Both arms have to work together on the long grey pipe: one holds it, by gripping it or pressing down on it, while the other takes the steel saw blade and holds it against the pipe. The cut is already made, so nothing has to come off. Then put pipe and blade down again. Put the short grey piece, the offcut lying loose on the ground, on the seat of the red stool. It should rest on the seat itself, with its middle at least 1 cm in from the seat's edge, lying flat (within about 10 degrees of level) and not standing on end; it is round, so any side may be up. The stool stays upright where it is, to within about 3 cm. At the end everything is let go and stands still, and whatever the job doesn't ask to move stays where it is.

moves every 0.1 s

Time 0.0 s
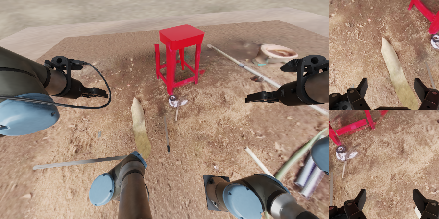C556 R600585315504587549600498494088 L416585328503587549600500495088

R496504499 L497504497500498500500
R491509497499500500500 L494508494499496499500
R479521493497500500500 L485518486498491498500
R470530490496500500500 L479525480496487497500
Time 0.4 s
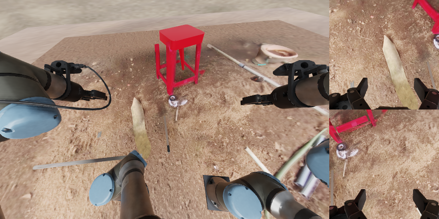C556 R595589313504588547600498494088 L413589325501588548600498501088

R457543486494500501500 L469537471495481496495
R450549484494499501500 L464544466494477495495
R445553483493499501493 L460549462494475495492
R445553483493499500493 L460549462494474495500
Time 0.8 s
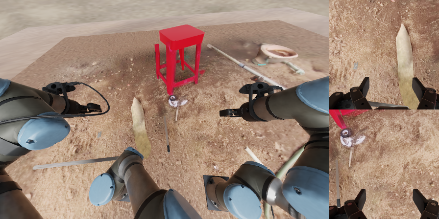C556 R577607307503591540600499495084 L400605313494591540595493530081

R445554483493500500491 L460550461494474494494
R445554482493500500500 L459550461494474494500
R445554483493500501500 L459550461494475494494
R445554483493500501500 L460549462493475495500
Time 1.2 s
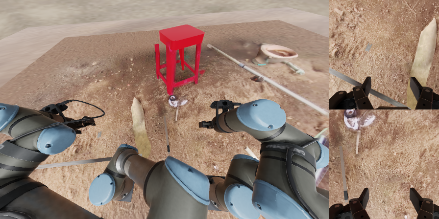C556 R557627301503595532600499496078 L385623299489595531580490559075

R445555483493499501500 L460549461493475495494
R445554482493499500500 L460550461493474495500
R445554482493499501494 L460550461494474494495
R444554482492500501494 L460550461494474494500
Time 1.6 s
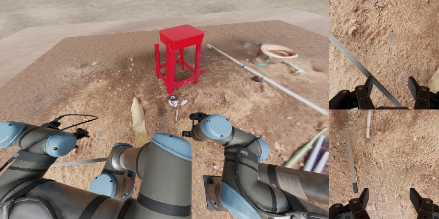C556 R537647295501597523600499497075 L371641285488597519556491582070

R445555483492500501492 L460550461494475494495
R445555483492500500500 L461550461494475495500
R446554482493499500495 L462549462494475495494
R445554482493499500500 L462549462494475494500
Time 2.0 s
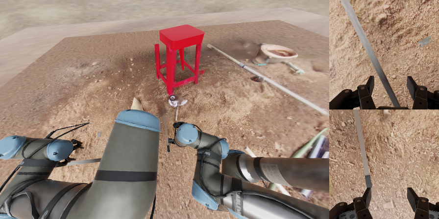C556 R517666288501599514600500497069 L356659271490599508527495596064

R452547484494500500500 L467543467494478495495
R459542487495500500500 L472536472495481496500
R471526491496500501500 L482523481497488498500
R480518494 L488516487498492498500
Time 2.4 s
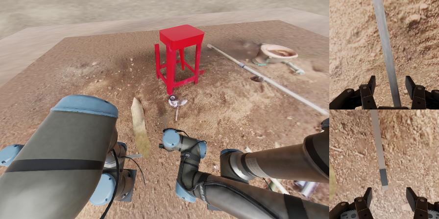C556 R504680284501600508600500498067 L347671261494600501506500600061

R490507498 L495507494499497499500
R495503499 L498503498
hold
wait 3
R499504501500499500500 L499504500500498500500
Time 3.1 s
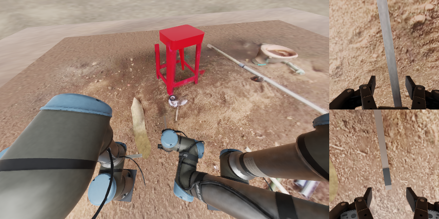C556 R502681283500600507600500498067 L346672260495600500504500600061

R500509502500497500500 L500510501500497501500
R500523504500493500500 L500523503500492502500
R501533506500491500500 L502532505500490503500
R501534505500491500500 L501533505500489502500
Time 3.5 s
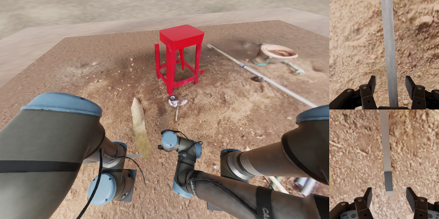C556 R502689285499600508600500506067 L346680261492600499494500600061

R501528504500492500500 L501528504500492502500
R501519502500495500500 L500521502500496501500
R501515502 L501518501
R502510501 L501513500
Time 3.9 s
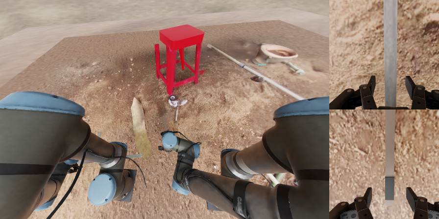C556 R501696286499600508599500512067 L346688262491600499489500599061

R502510501 L501512500
R502506500500501499460 L500507500500500499460
R501503500500501499460 L500504500500500499460
R501501500500500500460 L500501500500500500460
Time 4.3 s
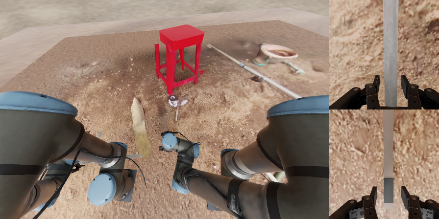C556 R502698286499600508599500511041 L346690262491600499489500599038

R500500501500500500460 L501501500500500500460
R500500501500500500467 L501501500500500500470
R501501500500500499474 L501501500500500500475
R500500500500500500482 L501501500500500500475
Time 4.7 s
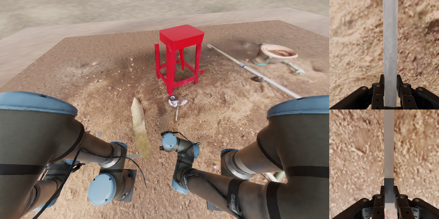C556 R502698286499600508599500511019 L345690262491600499489500599025

R500500500500500500482 L501501500500500500475
R500500500500500500482
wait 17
R500494500500498500490
R500487500499496500490
R498472497498491500490
R496462493497487499490
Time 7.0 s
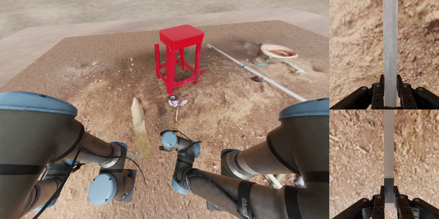C556 R502692285500600506598499519019 L345690262491600499489500599025

R487464478497483499490
R480475464497481499490
R470490446497479499490
R465496437496478498490
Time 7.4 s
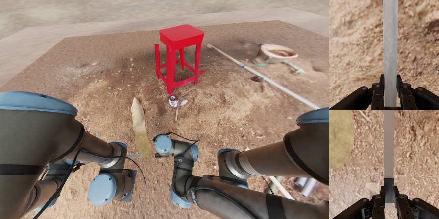C556 R494684271500600502591499542019 L345690262491600499489500599025

R461500430496477498490
R462500430496477498490
R466500437497479498490
R470501444497481498490
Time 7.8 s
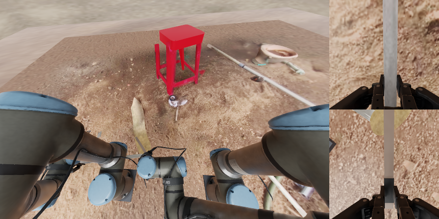C556 R481683247503600498576499565019 L345690262491600499489500599025

R479507462498487499490
R486513474498491499490
R494518490499497500490
R498519495
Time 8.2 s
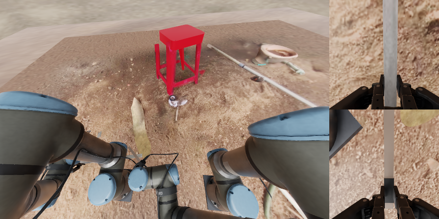C556 R476687238504600496568500573019 L345690262491600499489500599025

R501517500
R501514500
R501508500
R501504500
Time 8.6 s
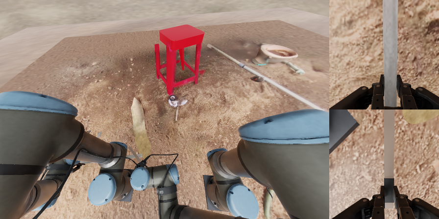C556 R476692238503600496569500573019 L345690262491600499489500599025

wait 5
R500501500
hold
hold
hold
R500501500
hold
hold
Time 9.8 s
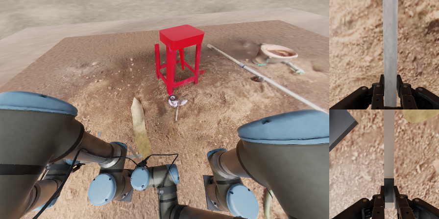C556 R476693238503600496569500573018 L345690262491600499489500599025

hold
hold
R500501500
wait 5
R500493500500502500490
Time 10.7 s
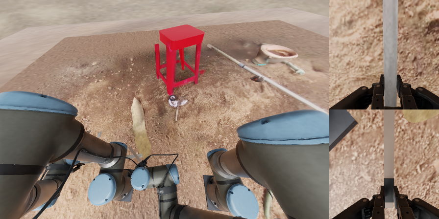C556 R476693238504600496569500573018 L345690262491600499489500599025

R500487501501504500490
R505478509501510500490 L501500500500500499530
R508474518502515501490 L501500500500500499530
R519480537502520502490 L501500500500500499530
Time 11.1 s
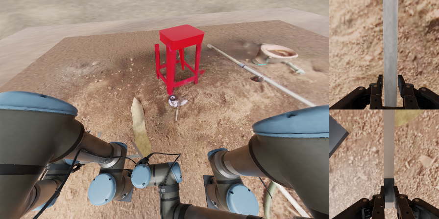C556 R479686243503600497578499563018 L346690262492600499489500599039

R526490550503521502490 L500500499500500500522
R535499564503523501490 L500494499500500500511
R536499567503524501490 L500489500
R537499568503525501490 L500474501500499500500
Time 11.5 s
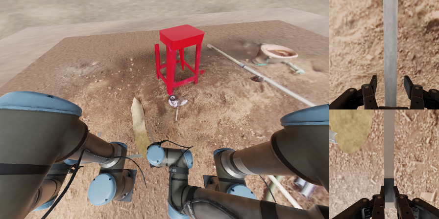C556 R491685265501600500593499537018 L346688262492600499489500599055

R536499566503524502490 L500464503500499499500
R529502555502521502490 L500459513500499498507
R525505545502518501490 L501463523500499498507
R514518526501510500490 L502479542500498498511
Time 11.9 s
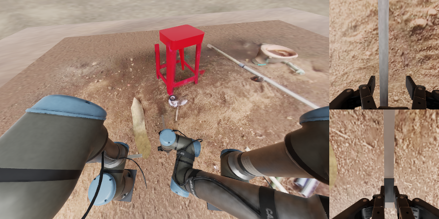C556 R501686284500600503599500513018 L346674268494600499487500599062

R507528515501504500490 L503491553500498498505
R502529504 L504506565500499497508
R501522501 L505511568501499497500
R500514500 L505514570501499498508
